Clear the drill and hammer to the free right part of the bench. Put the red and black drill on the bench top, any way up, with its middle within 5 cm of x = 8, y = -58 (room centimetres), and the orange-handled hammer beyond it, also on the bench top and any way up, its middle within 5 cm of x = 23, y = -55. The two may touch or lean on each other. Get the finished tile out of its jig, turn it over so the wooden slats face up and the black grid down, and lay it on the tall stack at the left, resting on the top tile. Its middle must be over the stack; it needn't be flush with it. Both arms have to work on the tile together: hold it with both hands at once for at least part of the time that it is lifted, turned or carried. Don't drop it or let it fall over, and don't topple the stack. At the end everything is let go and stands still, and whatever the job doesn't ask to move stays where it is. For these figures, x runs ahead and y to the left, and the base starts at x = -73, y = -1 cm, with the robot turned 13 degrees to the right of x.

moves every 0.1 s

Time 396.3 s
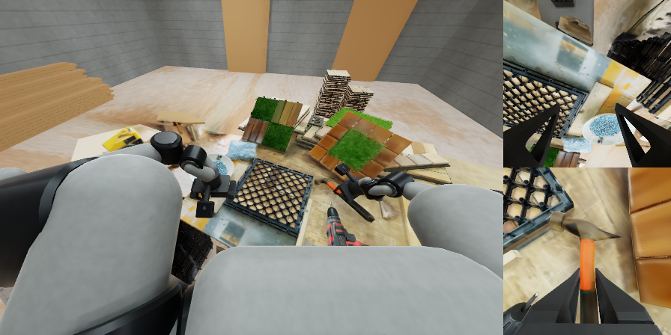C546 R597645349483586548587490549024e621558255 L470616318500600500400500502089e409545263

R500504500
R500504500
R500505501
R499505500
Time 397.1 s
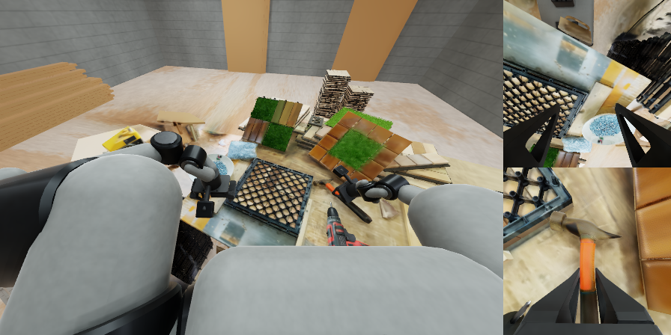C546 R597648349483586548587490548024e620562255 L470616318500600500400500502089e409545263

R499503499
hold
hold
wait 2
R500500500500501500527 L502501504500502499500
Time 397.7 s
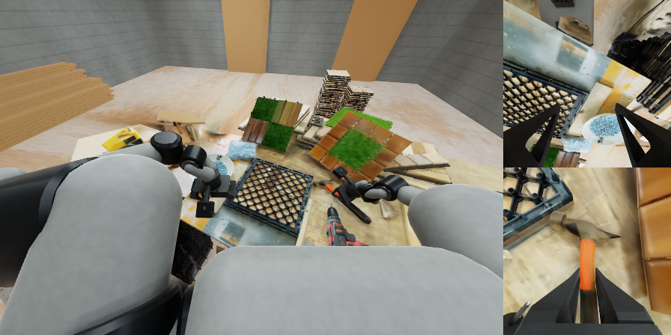C546 R597649349483586548587490548025e620562255 L470617318501600500400501503089e409546263

R501500500500501500527 L504501507499504497500
R501497499501500500523 L507503511499505496500
R501494498501500500505 L508502513499506496500
R502492497 L509501513499506495500
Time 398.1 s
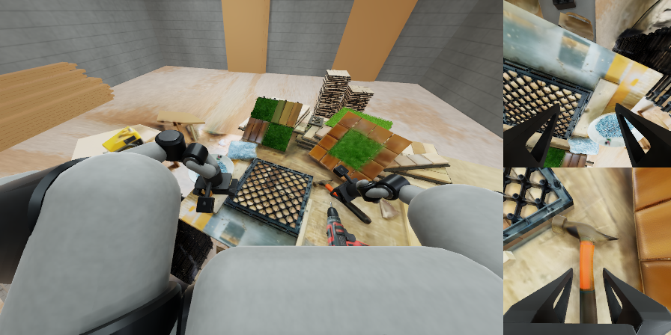C546 R597647349483586549587489548049e620561255 L472618323506600498401506510089e411551267

R503494496 L509500513500506496500e508507513
R503493494499501500505 L508501512500506496500e508505513
R503489493499501500505 L508500513500505496500
R504486493 L507501512500505496500
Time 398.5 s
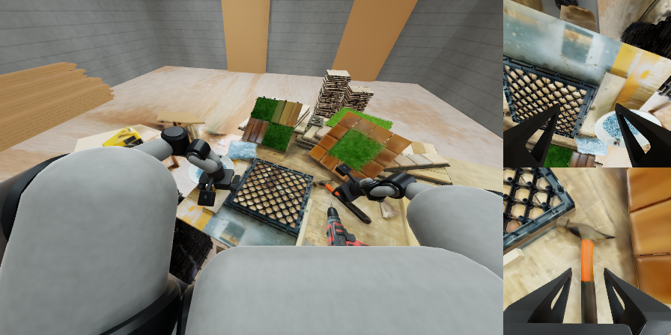C546 R597643348483586549587490548053e621555255 L475619327511599497402511517089e414554272

R505487493 L508501511500506496500
R505488492 L508502511499505496500
R504491494 L507501510500504497500
R503491494500500499523 L507501509500504497500
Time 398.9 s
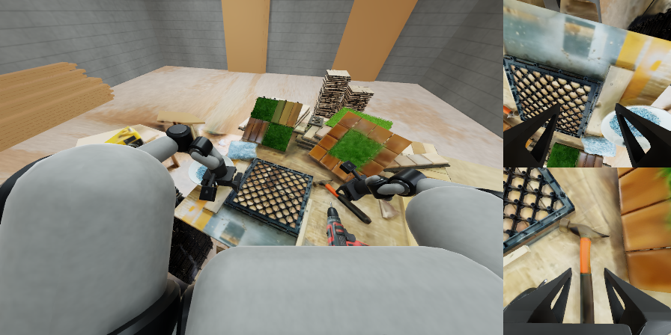C546 R598638346483586549587489548058e623546255 L477620331515599495404516523089e418558276

R502488495500500500523 L508503510499505497500
R502488494499500500512 L508504513499505496500
R503486495 L510504512500505496500
R502485496 L509503512500505496500
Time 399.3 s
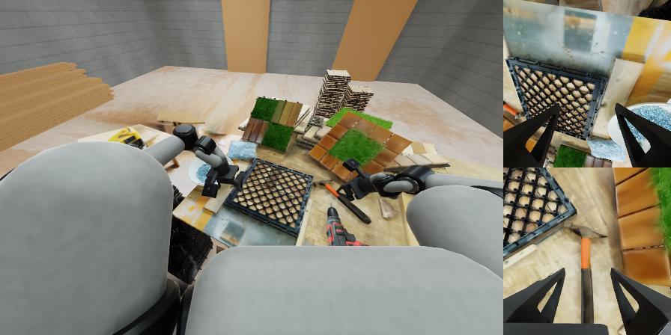C546 R598632344483586549587490549075e623539255 L480622335519598492407521529089e422562281

R503490497 L507501509500503497500e508499511
R502495498500501499516 L506501511501502498500e508498510
R500498497500501500516 L506503512500503499500
R500497497499501501509 L507507511499503498500
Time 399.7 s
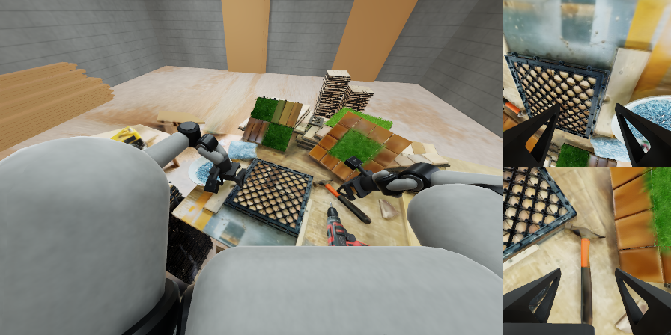C546 R599630344483586549587489548089e622535256 L481624339521597491408523532089e426563285

R501496498 L510507510500503497500
R501496498 L510506511500503497500
R500497497 L509506512499503497500
R500498497 L508506508499503498500
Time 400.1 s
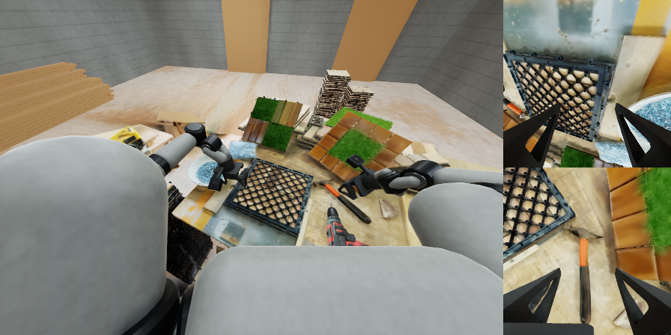C546 R599628344484586549587489548089e622533256 L484627343524597489410526535089e432566289

R499499497 L508504508500502498500
R499501497 L506502510501502498500
R499501497 L506503509
R499501498 L505505506499503499500
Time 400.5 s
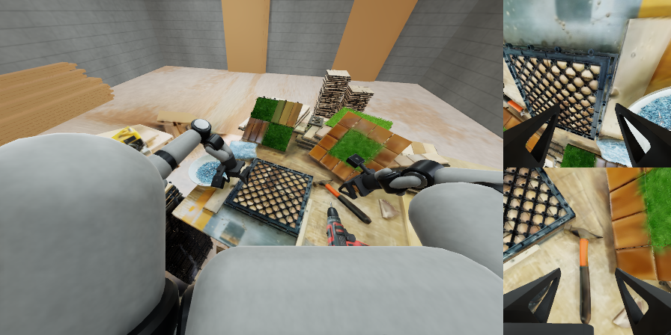C546 R599628344484586549587489548089e622532256 L486629347526596490411528537089e436566292

R499501498 L505504505499503499500e508494508
R499501498 L505501506
L504501507
L504503505500501499500
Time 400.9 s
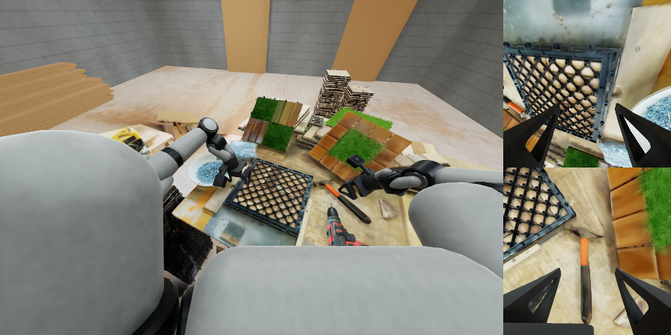C546 R599628344484586549587489548089e622532256 L487631349526596488412528539089e438565294

L504502504
L503501504500501499500
L503501504
L502501503499501499500
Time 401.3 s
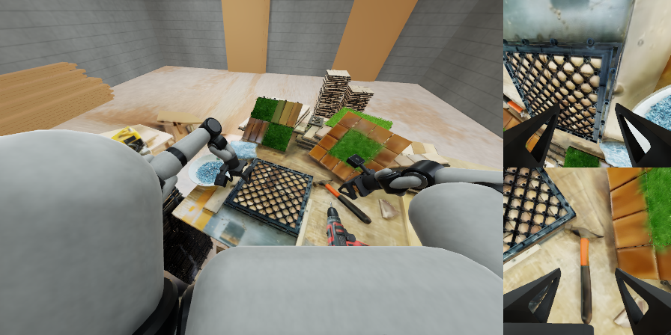C546 R599628344484586549587489548089e622532256 L488632351527596488413530540089e440565296

L502500502e502490504
L502500502
L501500505501501500500
L501501506
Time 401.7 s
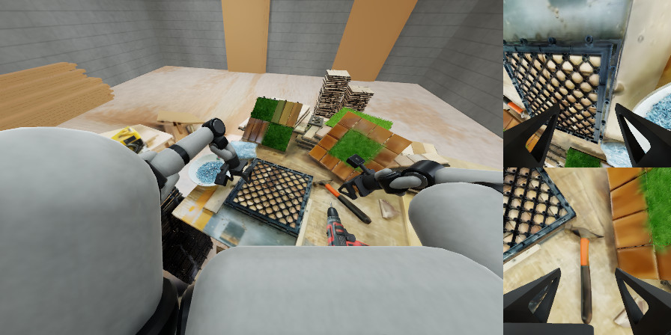C546 R599628344484586549587489548089e622532256 L488632352527596488414529541089e442563297

L504502504e504489505
L505503501e504485506
L500501505500501500500
L501497510
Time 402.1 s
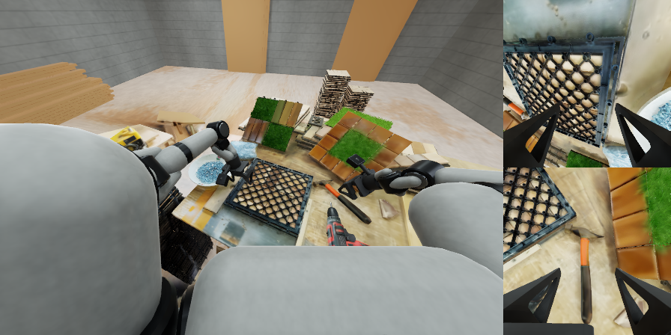C546 R599628344484586549587489548089e622532256 L489634352527595486414530542089e443561298

L502500504e504487505
L504500500e502487503
L500496503
L500496503
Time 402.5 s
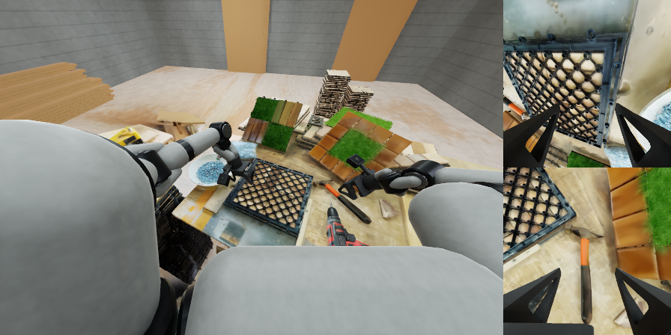C546 R599628344484586549587489548089e622532256 L491634352527595486415531542089e445558300

L500498502
L500498502
L500499502
hold
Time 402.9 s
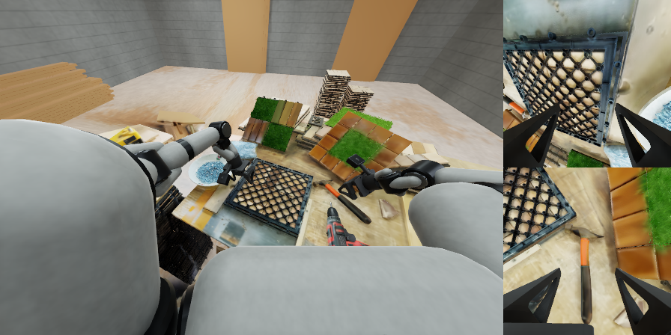C546 R599628344484586549587489548089e622532256 L491634353528595486415531542089e445558300

hold
hold
R499499501e500500500
R497499502502498500500e500500500
R495498504503495499500e500501499
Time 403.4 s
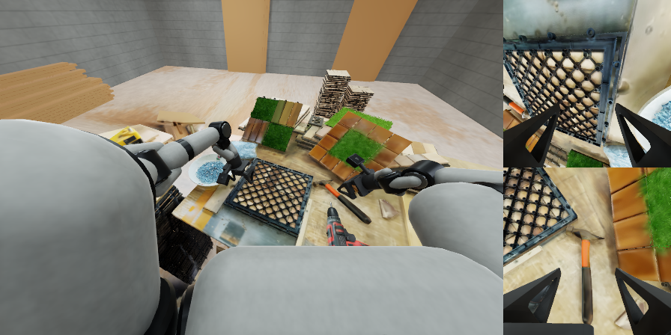C546 R598628344482585550587489549089e622532256 L490634353528595486415531542089e445558300

R493497506504492498500e500502499
R488496508505490499500e500504499
R483493511507487499500e500505499
R479493510508485499500e500506499
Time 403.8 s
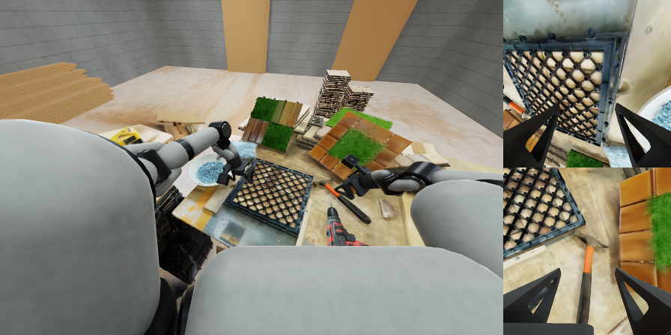C546 R594627346476582552577484561089e622533255 L490634353528595486415531542089e445558300

R476493510508483499500e500506500
R472492509508481498500e500507500
R469492507508479497500e500507501
R466493504508477497500e499507501
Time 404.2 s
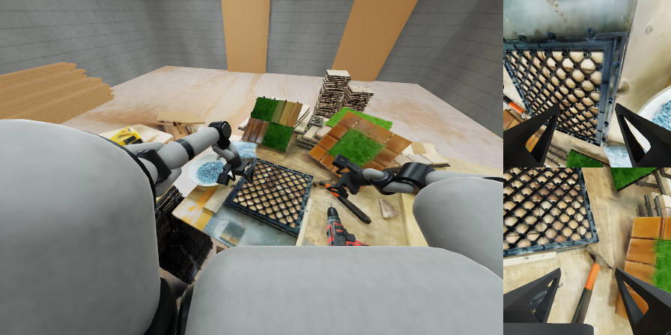C546 R582625347464578551556474579089e622536255 L490634353528595486415531542089e445558300

R465495500508476497500e498507502
R463493499509475496500e498507503
R466492499509474494500e498507504
R465495495508473493500e498507505
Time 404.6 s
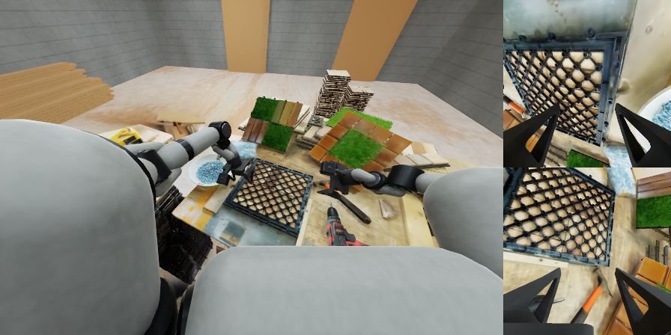C546 R567624344451576542521463591089e621538256 L490634353528595486415531542089e445558300

R465500489507472492500e498508505
R467500488507472491500e498508506
R471501487507473490500e497506506
R474504486507473489500e497506507
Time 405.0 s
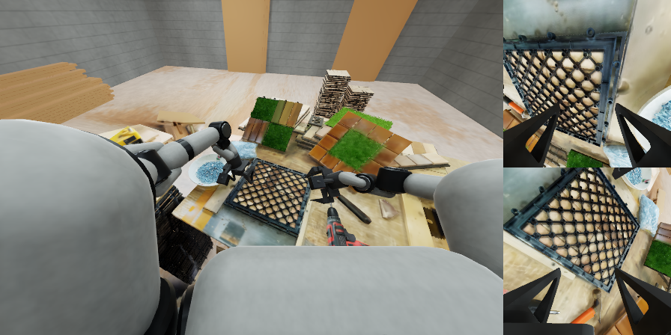C546 R555626337448581528479456587089e621541258 L490634353528595486415531542089e445558300

R478504486507474488500e497506507
R482505488507475488500e497506507
R486506488506476488500e497505507
R488506489506478488500e496505507
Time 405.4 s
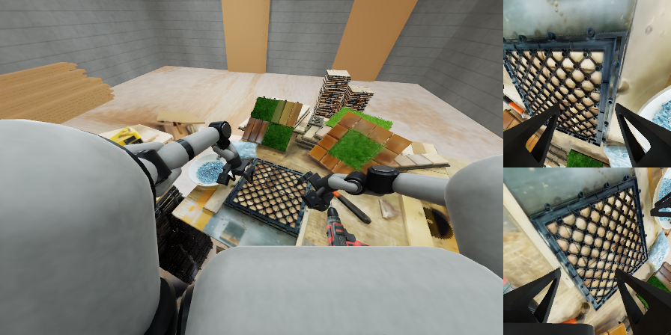C546 R548629330455588516442457570089e619543261 L490634353528595486415531542089e445558300

R493506493507481488500e497503507
R495506494506482488500e497503507
R496504496506484489500e497503506
R498503499506487491500e497502505
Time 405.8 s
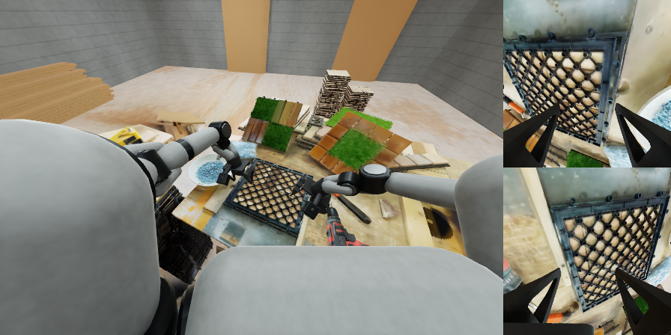C546 R548632326467593514421465550089e618543263 L490634353528595486415531542089e445558300

R499503500504490493500e498502505
R498501501503493495500e498502504
R498499503503496497500e499501503
R499500502502498499500e499501502
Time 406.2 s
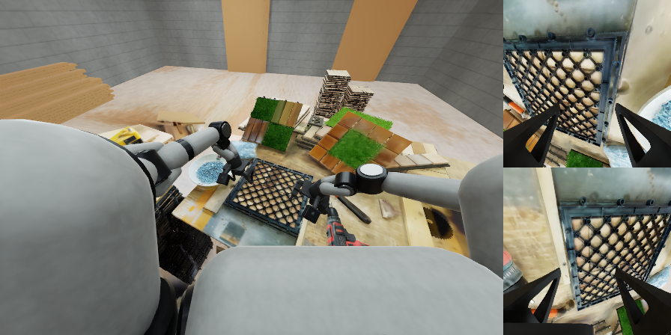C546 R548633325472595514415469543089e618544264 L490634353528595486415531542089e445558300

R499500503
R498499503
R498499503
R498499504
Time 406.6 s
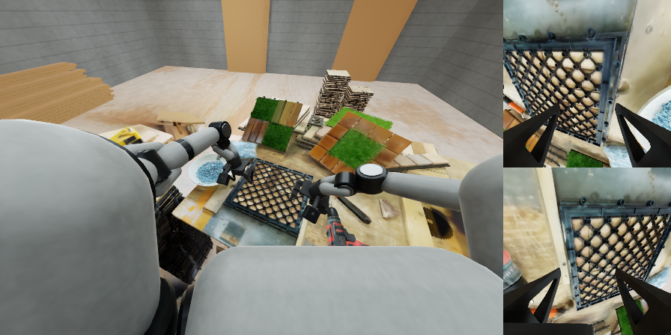C546 R548633325472595514415469542089e618544264 L490634353528595486415531542089e445558300

R499499503
R499499502
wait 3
R500501501 L500501499
R500504501 L499503499
R500505500500499500500 L499504499
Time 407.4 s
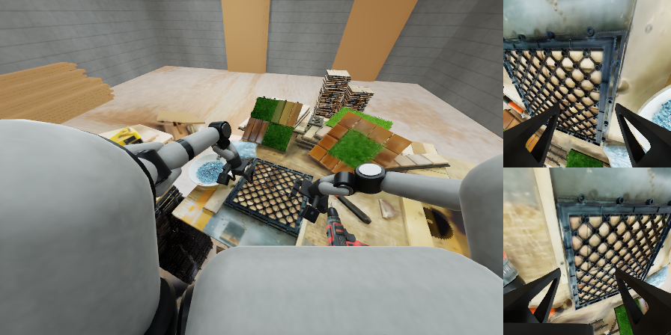C546 R547633326472595515415468541089e617544264 L490634353528595486415531542089e445558300

R500505499 L499505498e500492501
R500505499 L499506497e500490501
R500507499 L499504498
R500507499 L499502500500499499500
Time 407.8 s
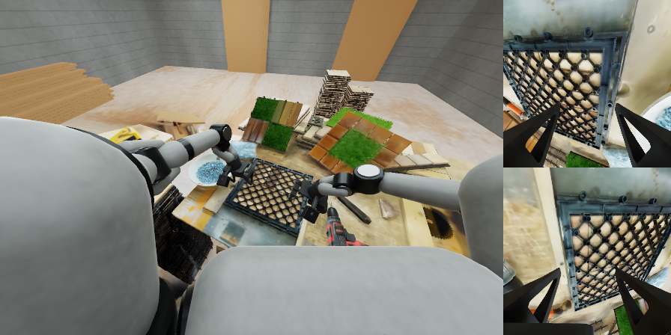C546 R547635327472595515414468540089e617545265 L490636353528595486415531542089e445556300

R499505498 L499502499
R499505498 L498504498
R500505499 L499505498
R500506499 L500506498e501496501
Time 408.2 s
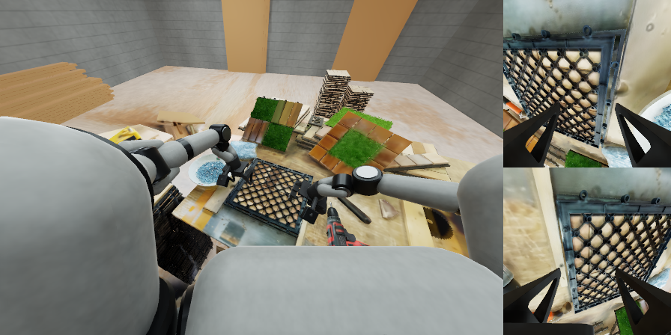C546 R547636327472595515414468540089e617546265 L489637354529595487415531541089e445556300

R500507498499499500500 L499507498e502496501
R499507498 L499506497
R500506499 L502504499
R500505499 L502503499
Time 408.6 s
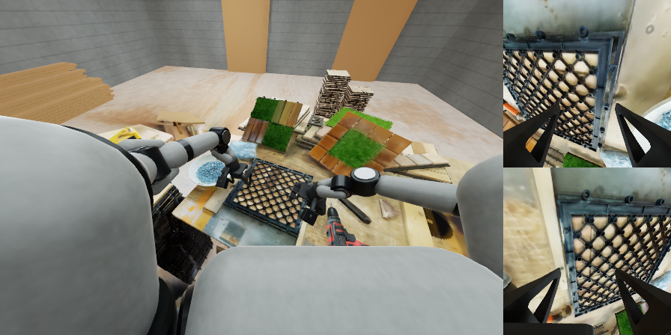C546 R547638326472595514414468540089e617548265 L489639353529595487414531541089e445555300

R500505498 L501505498
R499506498 L501506498
R500506499 L501506498
R500507499 L501506498
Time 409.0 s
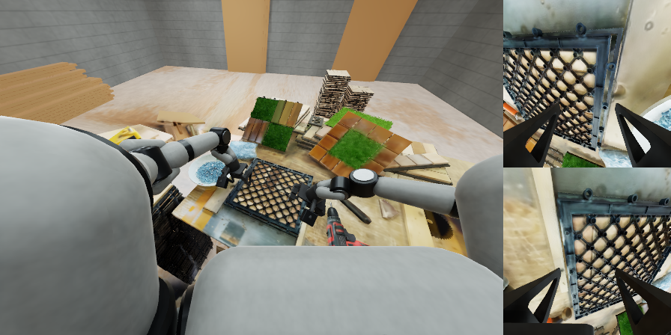C546 R547640326472595514414468540089e617549265 L488639354528595488414531541089e446556300

R500506499 L501506498
R500506499 L502507497
R500506499 L502508497
R499506498 L502508497
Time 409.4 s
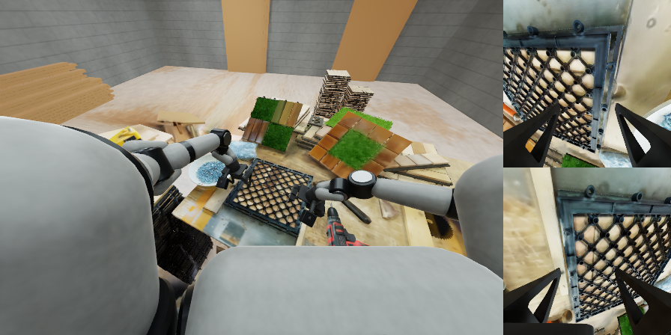C546 R547642326472595514414468540089e616550266 L488641354528595488414531541089e447556301

R499506498 L502508496
R500506498 L502507497
R500506498 L502507497
R500506499 L502507497
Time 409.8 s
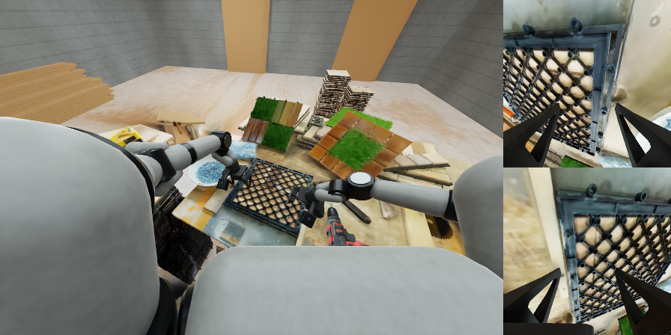C546 R547643326472595514414468540089e616551266 L488642354528595488414531541089e447557301

R500506499 L502508497
R500506498 L501507497
R500500500 L500500500
L500500500
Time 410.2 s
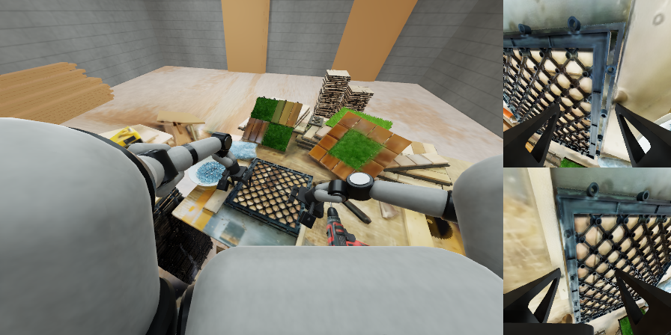C546 R547644326472595514414468539089e616552266 L488644354529595487414531541089e448558301

L500502499
R500502499 L501502497
R500502499 L502501497
R500501499 L501502498
R500499497 L502501495
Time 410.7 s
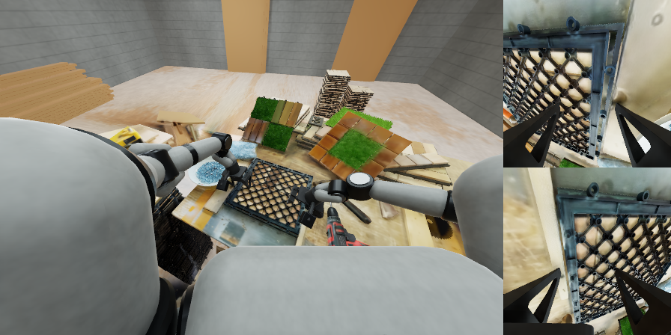C546 R547644326472595514414468539089e616552266 L488644354529595487414531541089e448558301

R500498496 L504499492
R502498497 L503499495
R502499498 L498501496
R499500501 L501501495
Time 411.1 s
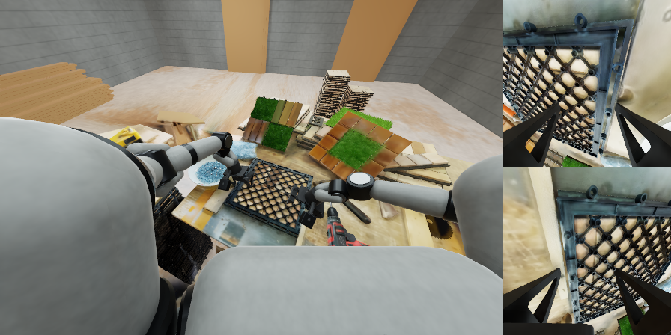C546 R547643326471595514414468539089e616552266 L490643354529595488414532541089e447558300

R494500502 L505502493
R492500503 L509502492
R490500504 L510502491
R493500504 L509503490
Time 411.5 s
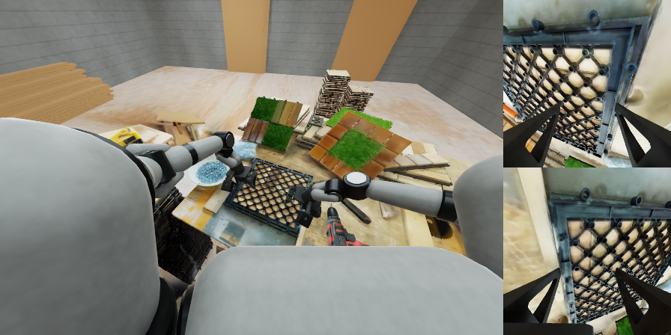C546 R544644326472595513413469539090e615553267 L493642353529595489414531541089e447558300

R492500503 L509503490
R491498503 L512502489
R491497504 L513502488e501495501
R490495504 L516500487e501493501
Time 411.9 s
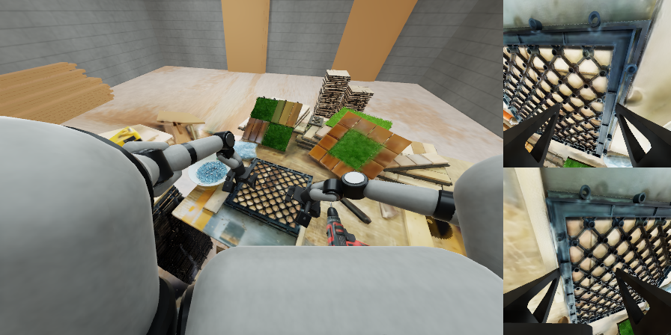C546 R544644327474596512413471539091e615554267 L493643352525596491413527540090e446556300

R488494504 L519498486497501498500
R486492504 L522496486497501497500
R485490505 L526494486498502495500
R485482505501501503500 L526487487497503494500
